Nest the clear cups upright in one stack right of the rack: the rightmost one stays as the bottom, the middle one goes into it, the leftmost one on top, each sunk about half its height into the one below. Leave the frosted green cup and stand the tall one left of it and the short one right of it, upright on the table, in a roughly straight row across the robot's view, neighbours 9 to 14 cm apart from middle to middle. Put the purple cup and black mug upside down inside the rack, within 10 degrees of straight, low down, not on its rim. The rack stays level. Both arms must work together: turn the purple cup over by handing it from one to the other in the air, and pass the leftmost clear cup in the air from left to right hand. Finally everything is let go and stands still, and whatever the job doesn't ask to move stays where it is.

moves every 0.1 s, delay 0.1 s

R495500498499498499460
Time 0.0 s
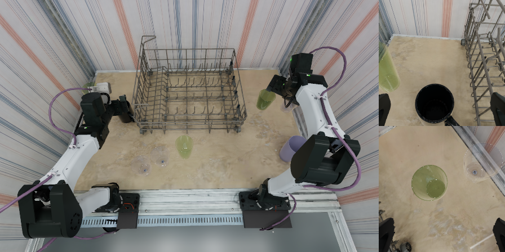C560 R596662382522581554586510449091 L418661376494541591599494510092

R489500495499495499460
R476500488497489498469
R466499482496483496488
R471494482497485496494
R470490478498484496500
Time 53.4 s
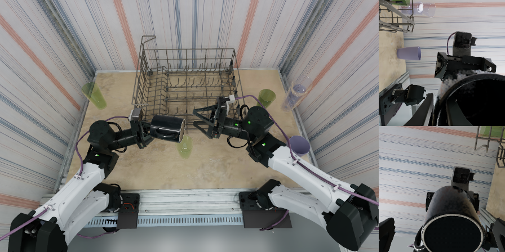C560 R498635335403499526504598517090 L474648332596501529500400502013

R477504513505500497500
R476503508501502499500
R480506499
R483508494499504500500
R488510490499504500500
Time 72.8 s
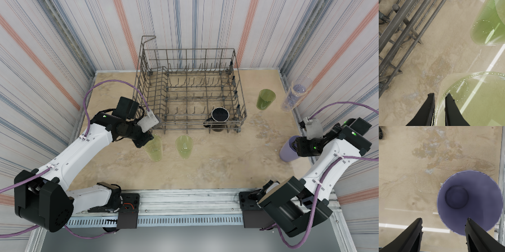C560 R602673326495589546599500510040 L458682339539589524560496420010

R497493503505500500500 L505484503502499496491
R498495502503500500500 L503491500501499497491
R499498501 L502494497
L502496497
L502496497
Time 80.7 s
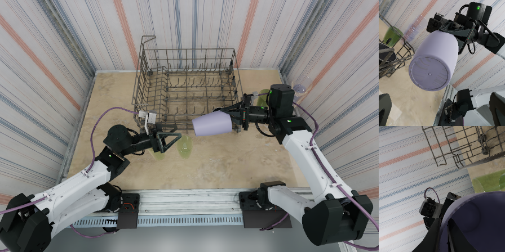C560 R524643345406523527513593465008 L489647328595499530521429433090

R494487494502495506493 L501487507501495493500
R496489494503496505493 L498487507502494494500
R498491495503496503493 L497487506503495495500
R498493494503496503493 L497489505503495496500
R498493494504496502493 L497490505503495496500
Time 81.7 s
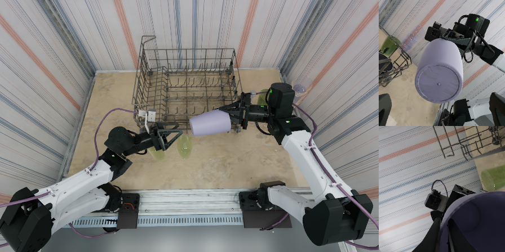C560 R522640344404517522509593465008 L489645330594493535519428433090

hold
L500498499
L500498499
hold
hold
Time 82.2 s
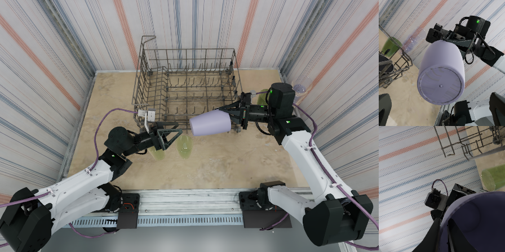C560 R522639343404517522509594466008 L489644330593493535520428433090

hold
hold
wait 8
L502497502501501499500
L504494504
L509488510503502497500
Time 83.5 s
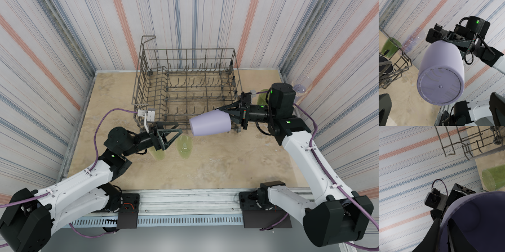C560 R522639343404517522509594467008 L489644330593493535520428433090

L514481515504502495500
L519479518504501495500
L522480517505500495500
L523485512504499496500
L523491511504497496500
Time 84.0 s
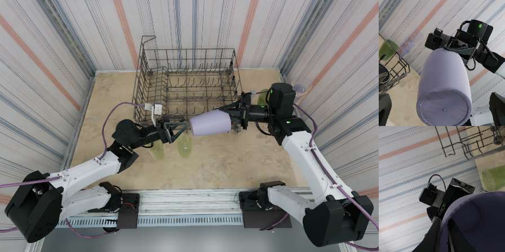C560 R522639343404517522509594467008 L497642335594491532516428433090

L518496505504495496500
L514498502504495496500
L508496501505495496500
L504499502504495497500
L502504502503496499500
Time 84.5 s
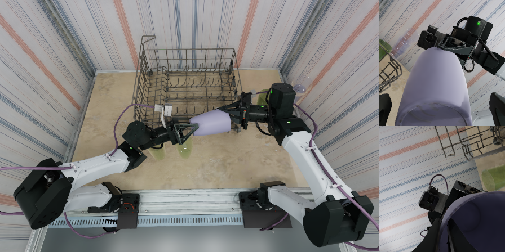C560 R522639343404517523509594467008 L503642334594488532515428432090

L502508501502497500500
L502512500
L501513500
L501514500500499502500
L501514501500499503500
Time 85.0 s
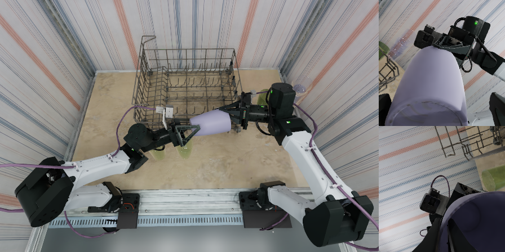C560 R522639343404517523509594467008 L504643332594487532514428432090

L501513502
L501512502
L501512502
L501512502
L500512502
L501512502
L500510501
L500506501
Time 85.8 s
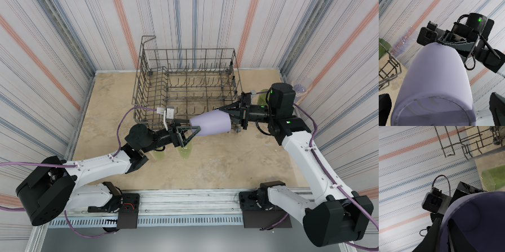C560 R522639343404517523509594467008 L504645333594489533515428432090

L499501501501499500460
L499499501501499499460
L499498500500500499460
L499498501500500499460
L499498501500500499460
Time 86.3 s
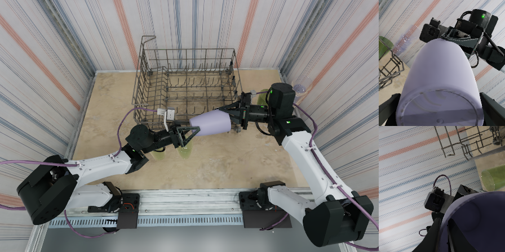C560 R522639343404517523509594467008 L504646333594490533516428432069

L500498500500500499460
hold
hold
L499498500
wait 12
R500500500500500500525
R500500500500500500525
R500500500500500500518
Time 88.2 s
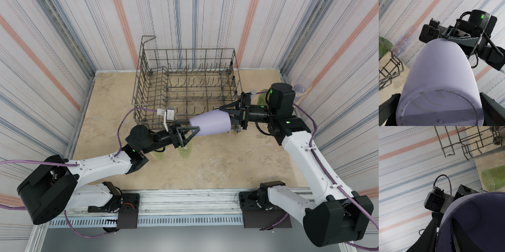C560 R522639343404517522509594467023 L504646332594489533515429432069

hold
L501503501
L501503501
R505500502 L501503501
R509500503 L501502500
R520501505 L501502500
R529500508 L501502501
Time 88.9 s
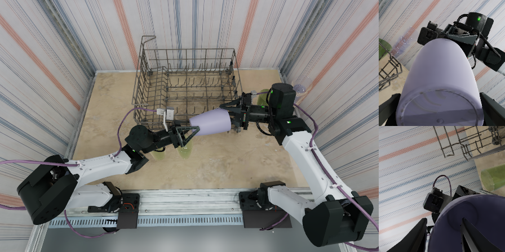C560 R524640344404517523509593465032 L504645332594488533515429431069

R533500513503499498500 L501501506498499503490
R530501515505498496500 L501500511497498505490
R524507517509498492500 L501495524495496508490
R519512519512499488500 L499486537494493510490
R515516523514500485508 L495482544493491512490
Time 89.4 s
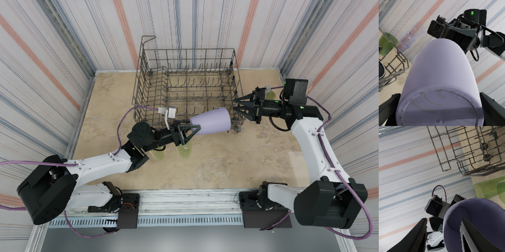C560 R536641351407522528514595471032 L504646338593496537522426437069

R516518529516502482508 L492487543490491515490
R519520533517504479505 L487495539487492518490
R522521536517504478500 L484500537485492519490
R524521536517504477500 L480504532483492520490
R525522537516503476500 L478509528481492521490
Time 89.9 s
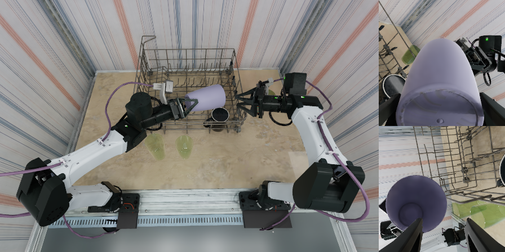C560 R541647360413534535531594486040 L500637354587512548539423449069

R527523536515502475500 L475513523479491521490
R528523536515502474500 L473514519478491521490
R530524534514501474500 L471515514478490521490
R531524533513500473500 L470515511478490521490
R532523533512499473500 L470515507478489522490
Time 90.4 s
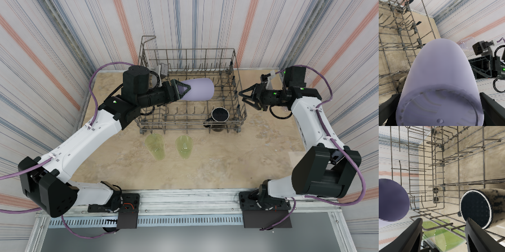C560 R549655371425550544556583500040 L492635364575540552559424473069

R533524532512498472500 L470515504479489522490
R534525530510497472500 L470515501480489523490
R535525529509497472500 L470515498480488523490
R537525528508496471500 L470515497481488524490
R538525526507496471500 L471515495482488525490
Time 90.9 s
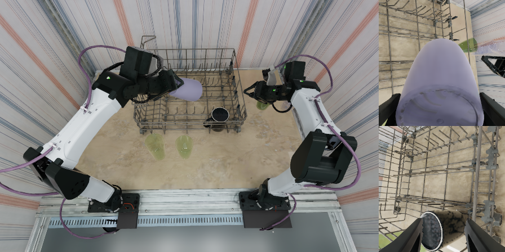C560 R558663381441564549578562512040 L484635367557566550577436497069

R539525525506495471500 L473516492483488526490
R539525524505494471500 L474517489484487527490
R540525523504493471500 L477522487484489526490
R540525522503493471500 L478527487484490526490
R539524520502492472500 L482536489484492522490
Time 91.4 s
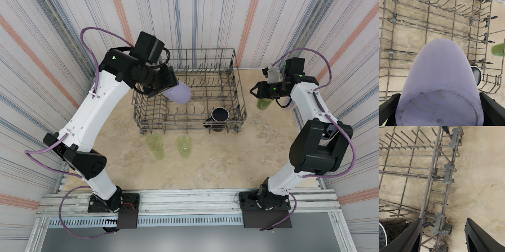C560 R570670389460576552592534522040 L479636368530584545590459516069

R537522517500493474500 L487538489485494518490
R533519514500494478500 L490535490487496514490
R529517512499495481500 L493529491489497511490
R526515510498495484500 L494526492490497510490
R523513510498496486500 L495526492491498509490
